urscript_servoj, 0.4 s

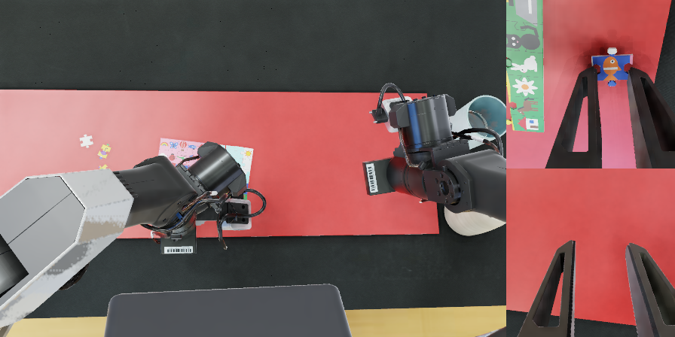R joints 12 98 -43 9 -4 2, 293 -275 82, 25 3 -97, 15 -99 1, 30. L joints -52 129 -77 31 8 39, 229 37 23, 0 -1 -100, -100 2 0, 18. Camera 150 -3 852, 19 -9 -98, -4 -100 8
servoj([0.2166, 1.7128, -0.7453, 0.1611, -0.0777, 0.0387]) # right
rq_move(175) # right
servoj([-0.9138, 2.2578, -1.3442, 0.5333, 0.1440, 0.6816]) # left
rq_move(206) # left

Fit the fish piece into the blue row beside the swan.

rq_move(176) # right
servoj([-0.9133, 2.2482, -1.3567, 0.5530, 0.1436, 0.6401]) # left
rq_move(212) # left
